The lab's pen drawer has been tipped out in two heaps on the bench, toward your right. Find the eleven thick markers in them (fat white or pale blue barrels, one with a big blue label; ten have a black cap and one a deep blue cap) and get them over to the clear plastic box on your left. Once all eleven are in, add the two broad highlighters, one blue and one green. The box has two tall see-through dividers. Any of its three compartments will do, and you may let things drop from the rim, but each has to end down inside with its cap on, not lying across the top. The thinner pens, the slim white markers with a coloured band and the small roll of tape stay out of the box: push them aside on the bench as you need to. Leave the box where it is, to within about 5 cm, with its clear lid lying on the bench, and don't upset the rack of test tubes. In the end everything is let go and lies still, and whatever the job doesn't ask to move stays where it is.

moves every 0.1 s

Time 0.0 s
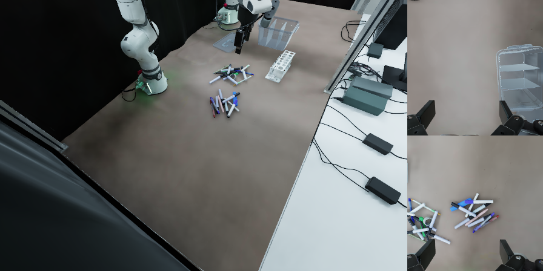C556 R535617436496599510454507412087e431555485 L669601640503600506438506421088e571552705

R499511503500500500460
R498521506500499500460
R496544512499490499460
R494561519499480497467
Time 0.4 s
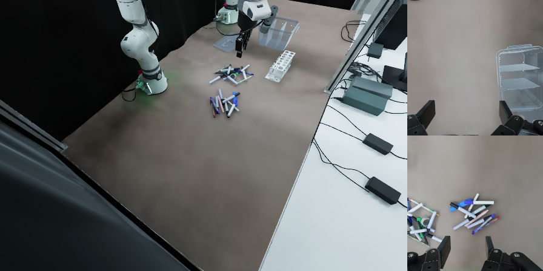C556 R536625437496599510457507410048e431555485 L669601640503600506438506421088e571552705

R490575525498466496483
R485581529497457495490
R482579530496451494500
R480575529495449494500
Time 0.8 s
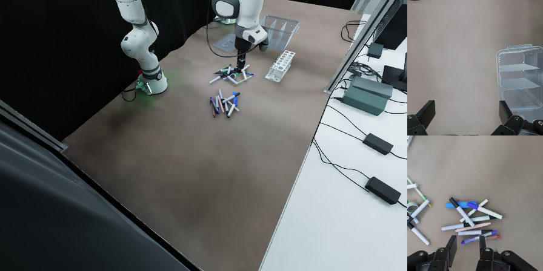C556 R536651444497600508498508400034e431554486 L669601640503600506438506421088e571552705

R479574528494449495500
R479575528493449496500
R481572526494457497500
R484569525494465497500
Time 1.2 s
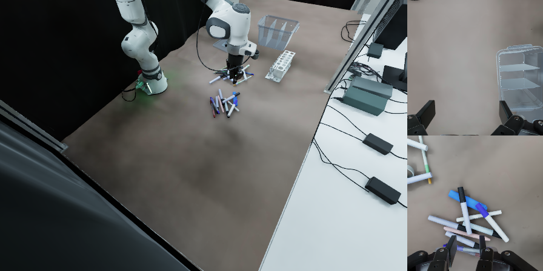C556 R531675452499600503544503410034e431554487 L669601640503600506438506421088e571552705

R489554518496478498500
R494541512497488499500
R498523505498494500500
R501509500498496500500
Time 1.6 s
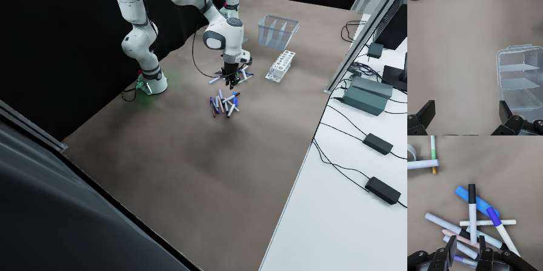C556 R528688457500600502555502416034e434555487 L669601640503600506438506421088e571552705

R502501498498497500500
R503498498498497500500
R503498498497497500500
R503498498498497500500
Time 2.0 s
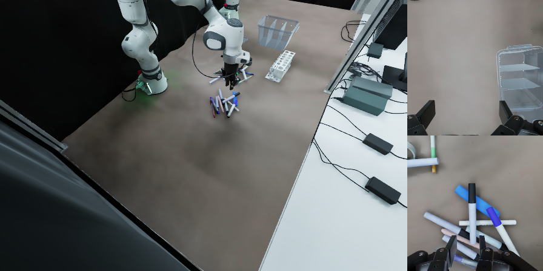C556 R528688456499600501556501417034e435555487 L669601640503600506438506421088e571552705

R503498499
R502498500
R502499500
hold
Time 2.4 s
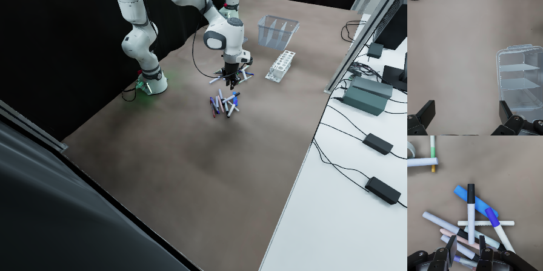C556 R529688456500600500557500418034e435556487 L669601640503600506438506421088e571552705

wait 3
R502519501
R505538501500499500500
R506555501
R504566501
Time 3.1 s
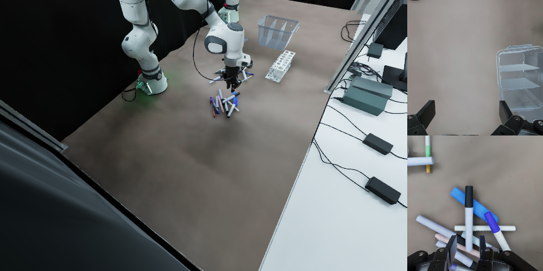C556 R530696456500600500558500419034e440558485 L669601640503600506438506421088e571552705

R501561501
R499550501
R498533500
R498521500
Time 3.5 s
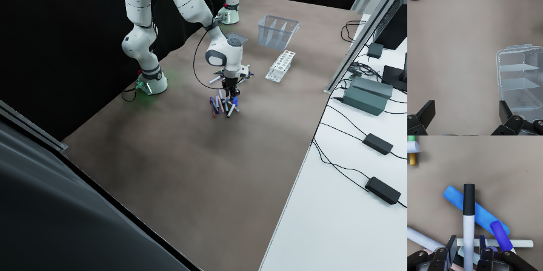C556 R530711457499600501559501419034e450563482 L669601640503600506438506421088e571552705

R499509499
R500503499
hold
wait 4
R498501499
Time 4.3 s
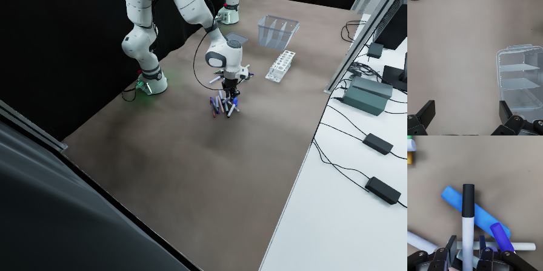C556 R530712457500600500559501419034e451564481 L669601640503600506438506421088e571552705

R498501499
R498501499
R498501499
R498501499
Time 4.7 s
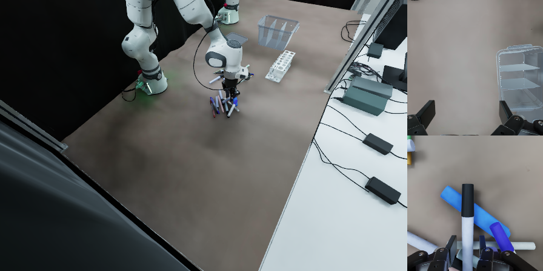C556 R530712457500600500558500419034e451564481 L669601640503600506438506421088e571552705

R498501500
hold
hold
hold
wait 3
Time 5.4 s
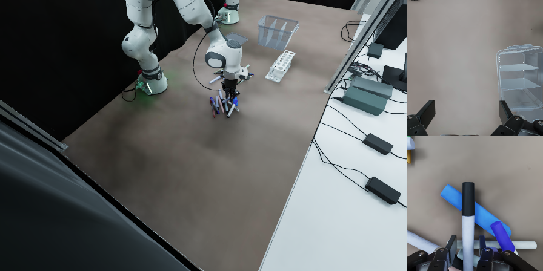C556 R529713457500600500558500419034e451564481 L669601640503600506438506421088e571552705

R500500500500500500465
R500500500500500500465
R500500500500500500467
R500500500500500500485
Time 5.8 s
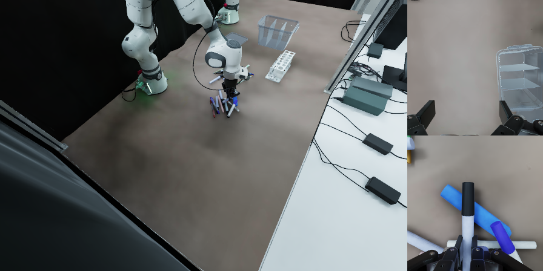C556 R530713457500600500558500419014e450564481 L669601640503600506438506421088e571552705

R500491500500500500485
R500481500500500500485
R502463503
R503445506
R510427524501499499490
R517416541502498497490
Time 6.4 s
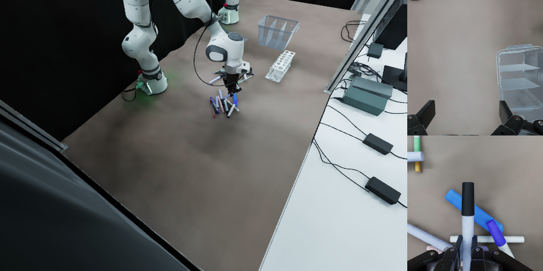C556 R532702458501600500558499419014e445560484 L669601640503600506438506421088e571552705

R524416560504497495490
R527420572505497494490
R529428578507496493490
R531435580508496493490
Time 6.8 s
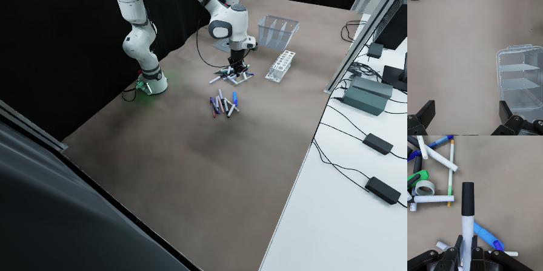C556 R542680477508600501562496422014e434555491 L669601640503600506438506421088e571552705

R533443582509496493490
R535449584510496493490
R537458587510495492490
R538463589510495491490
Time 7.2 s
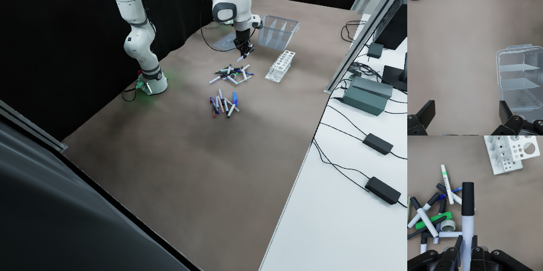C556 R553667501517598507566494425014e432554496 L669601640503600506438506421088e571552705

R541471591510495491490
R544478593510495490490
R548487594510495490490
R551494595510495490490
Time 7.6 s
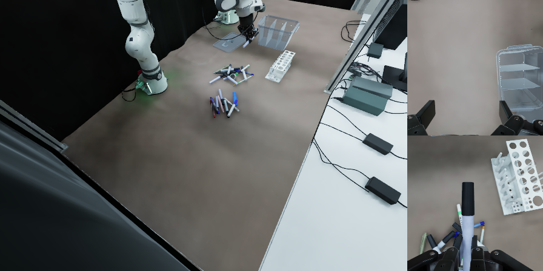C556 R563659527528595514569490428014e436555499 L669601640503600506438506421088e571552705

R552499595510495490490
R554500593509495490490
R554500591507495490490
R555499591506495490490
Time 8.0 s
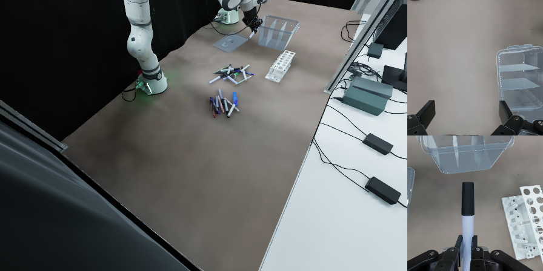C556 R576660555538590522571487431014e447561503 L669601640503600506438506421088e571552705

R556499591505495490490
R557498591505495490490
R558498590505496490490
R559498589504497491490
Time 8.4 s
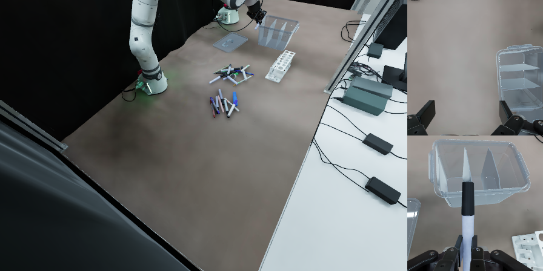C556 R588660582545585528573482434014e460571512 L669601640503600506438506421088e571552705

R560504588504497491490
R561510588503498492490
R557519578502499493490
R554526568502499495490
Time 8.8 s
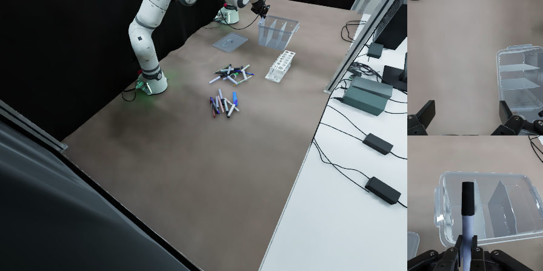C556 R600664607550580531574479436014e471587524 L669601640503600506438506421088e571552705

R545522548501500497490
R537515532
R528504515
R520496505
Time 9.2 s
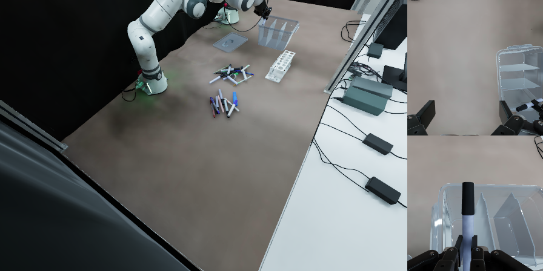C556 R608671618552579532574478437014e477604532 L669601640503600506438506421088e571552705

R514492500
R509491498
R507492498
R506493498
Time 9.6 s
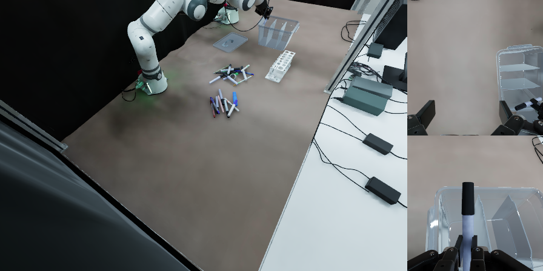C556 R609670617552579532574477436014e477607533 L669601640503600506438506421088e571552705

R505495499
R504497500
R503500501
hold
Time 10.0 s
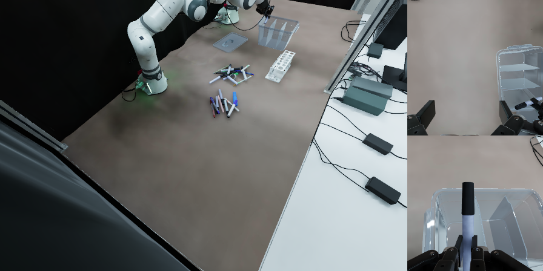C556 R611669617552579532573477436014e477608533 L669601640503600506438506421088e571552705

hold
hold
R498499501
R498498500
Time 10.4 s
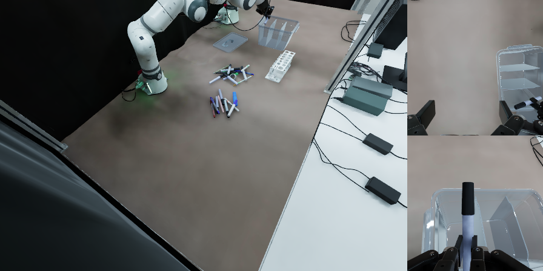C556 R611669617552579532573477436014e478609533 L669601640503600506438506421088e571552705

R499498500
R499499499
R499499499
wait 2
R499499499500500500520
R499499499500500500520
R492497490500500500520
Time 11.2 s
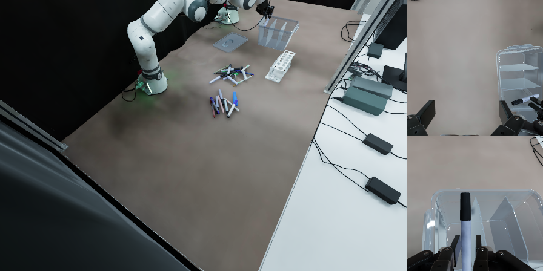C556 R611669618553579532573477436029e478608533 L669601640503600506438506421088e571552705

R486495482500500500509
R470491461498498502500
R456487442495497505500
R441486424492495508500
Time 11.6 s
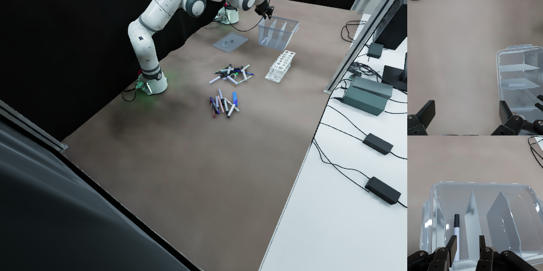C556 R608667610552580531574477436034e475598528 L669601640503600506438506421088e571552705

R429485415489493509500
R421489411488491511500
R416496410487490512500
R415504410486489514500
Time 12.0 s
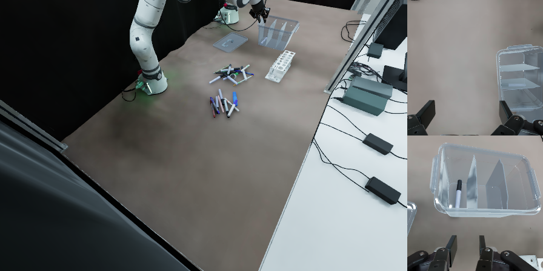C556 R592663586542587525581476446034e465576514 L669601640503600506438506421088e571552705

R416508412487489515500
R419509413487489516500
R421509415488489515500
R424508417489489515500
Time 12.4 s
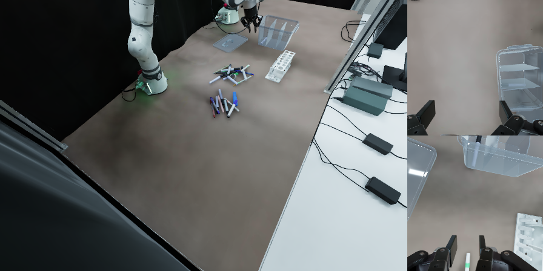C556 R572666560526595515590482459034e453564505 L669601640503600506438506421088e571552705

R425507418490489515500
R426510420491489514500
R427513422492490513500
R429523425493491512500
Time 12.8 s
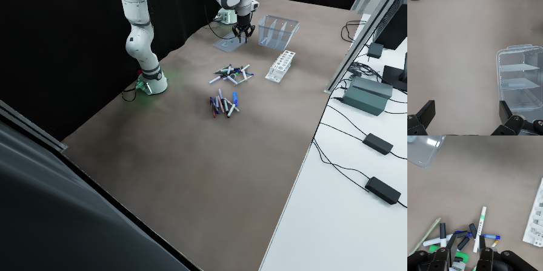C556 R554670536511599505596491472034e441558500 L669601640503600506438506421088e571552705

R431531427494492511500
R439540436496494509500
R447546445498496507500
R462539462500498504500
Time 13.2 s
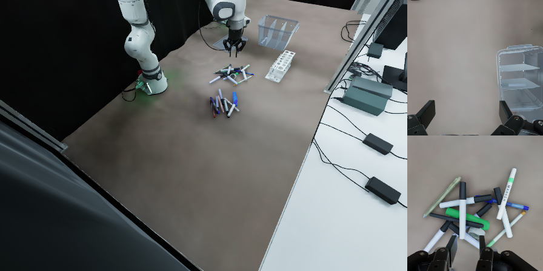C556 R537682517500600499598500479034e436555498 L669601640503600506438506421088e571552705

R474530475
R485516487
R493506493
R497501496
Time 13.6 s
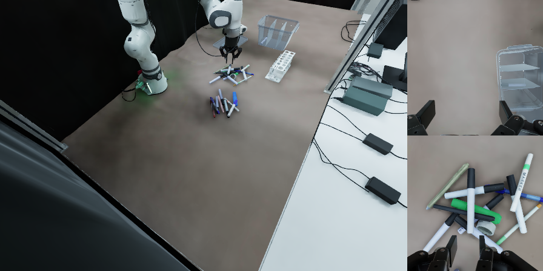C556 R533688513498600499598502480034e436555498 L669601640503600506438506421088e571552705

R498500496
R498500496
R498500496
R497500497
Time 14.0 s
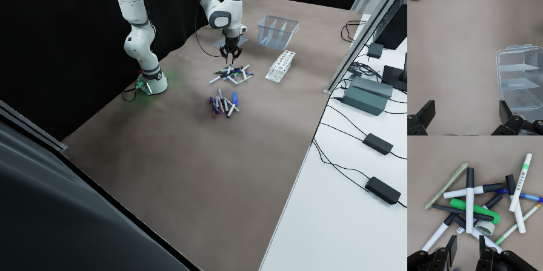C556 R533688513499600499598501480034e436555498 L669601640503600506438506421088e571552705

R497499498
R497498500
R497497501
R498497501
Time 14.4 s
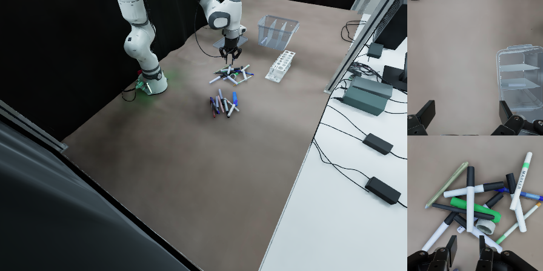C556 R533688512500600500598500480034e435555497 L669601640503600506438506421088e571552705

R499498501
hold
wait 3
R502496509
R503492517
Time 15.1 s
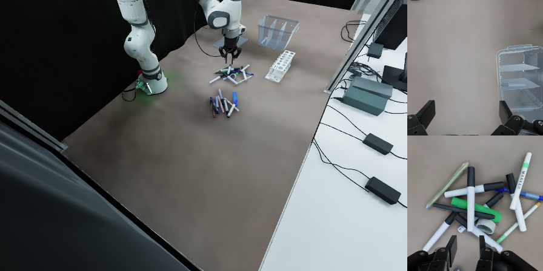C556 R532687513500600500598500480034e434555498 L669601640503600506438506421088e571552705

R506492532
R510493544500501500500
R510499544
R509507538
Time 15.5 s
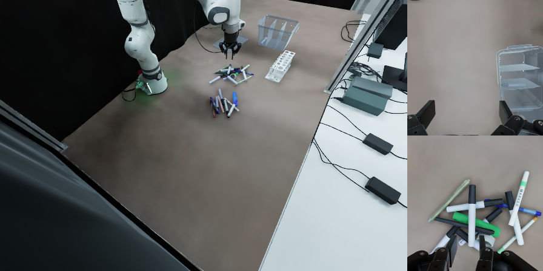C556 R533685523502600501598498481034e434555499 L669601640503600506438506421088e571552705

R508510523499502502500
R509511512499502502500
R510510506499502502500
R511508504498502502500
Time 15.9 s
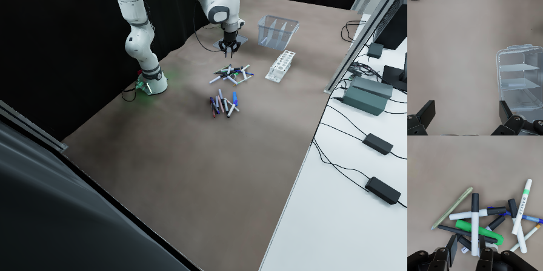C556 R533686526501600501598499481034e435555500 L669601640503600506438506421088e571552705

R511507504
R511507503
R509507503
R506506502
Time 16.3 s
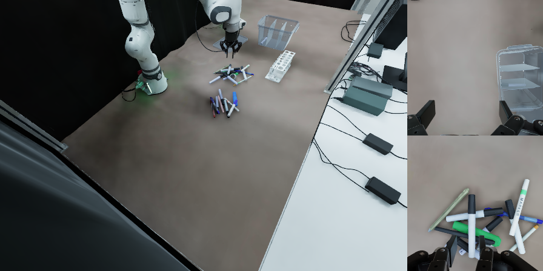C556 R535687527500600501598500479034e438556500 L669601640503600506438506421088e571552705

R503504501
hold
R499498499
R498497498
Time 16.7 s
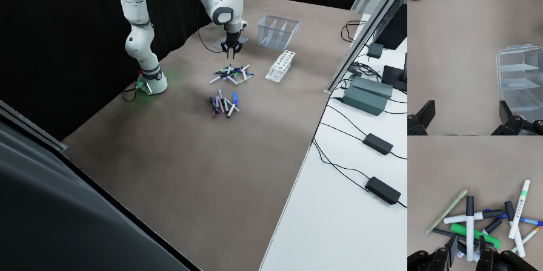C556 R536688528499600500598501479034e440557499 L669601640503600506438506421088e571552705

R497497498
R497497498
R497497498
R497497498
R497497498
R497497498
R498511498
R499525497
R500543498
R504558501
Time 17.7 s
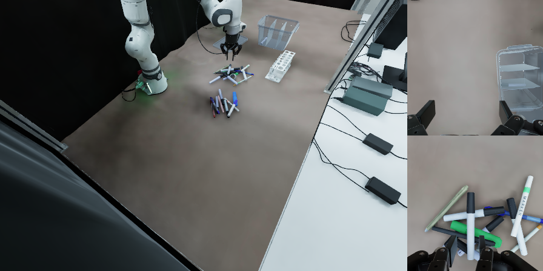C556 R535692526500600498598500479034e442558499 L669601640503600506438506421088e571552705

R505560503
R505557505
R504544505
R503533504
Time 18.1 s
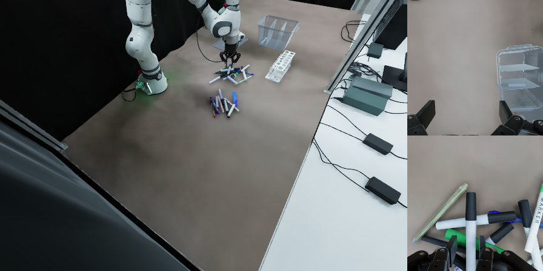C556 R534706526499600498598501479034e450562499 L669601640503600506438506421088e571552705

R504520504
R505512503
R505509503
R505508503
R505508503
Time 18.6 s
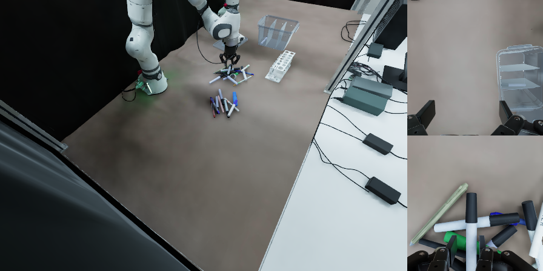C556 R534708526499600498598501479034e452563498 L669601640503600506438506421088e571552705

R505508503
R504509503
R503508502
R502506502
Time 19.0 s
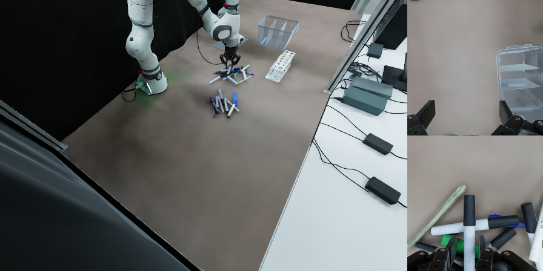C556 R535709526500600499598500479034e453564498 L669601640503600506438506421088e571552705

R502503501
R503499501
R503498500
R502497500
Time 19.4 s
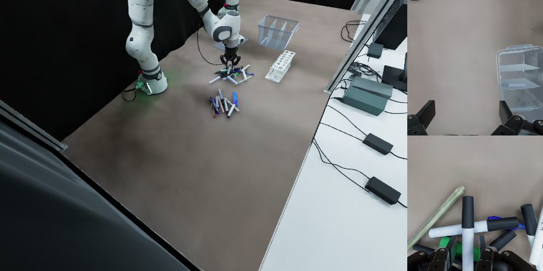C556 R535710527500600500598500479034e454564498 L669601640503600506438506421088e571552705

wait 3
R498500500
R498500500
R498500499
hold
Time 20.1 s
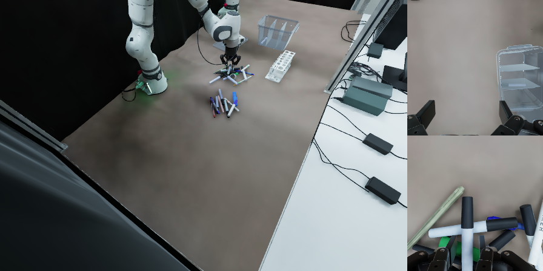C556 R535710527500600500598500479034e454564498 L669601640503600506438506421088e571552705

hold
hold
hold
R500499500500499500466
R500499500500499500466
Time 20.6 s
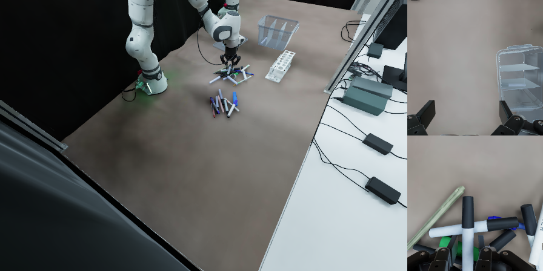C556 R535710527500600500598500479024e454564498 L669601640503600506438506421088e571552705

R500499500500499500468
R500499500501500500484
R500489500501500500484
R500479500501500500484
R502461503
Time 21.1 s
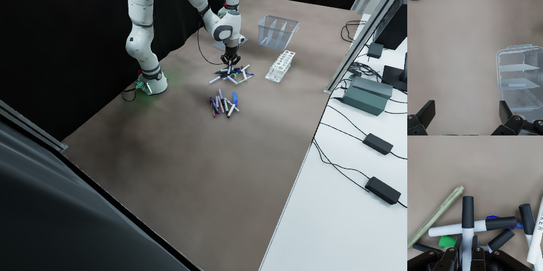C556 R536709527500600499598500479015e453564498 L669601640503600506438506421088e571552705

R503445506
R513430521504502497490
R522422535506504494490
R532423549509506491490
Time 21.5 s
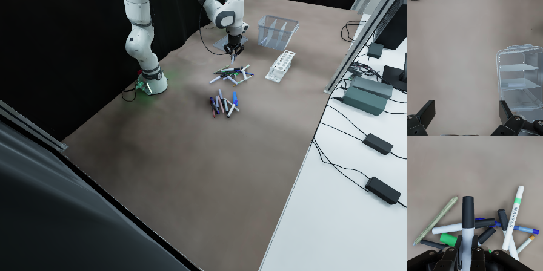C556 R542691532504600500597496477015e446560500 L669601640503600506438506421088e571552705

R537428557511508489490
R542437563513510488490
R545443567515512488490
R550451571517513487490
